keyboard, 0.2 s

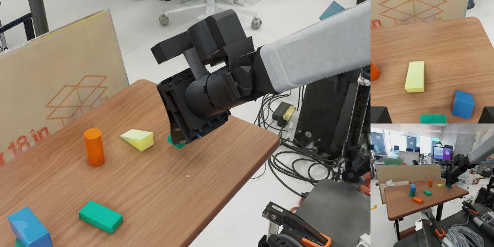R -2 478 599, -52 66 54, 72 0 69, 30. Camera 526, 0 60 80, 100 0 0

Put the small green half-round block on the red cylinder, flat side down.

> a29 r26 s4 q1 x30
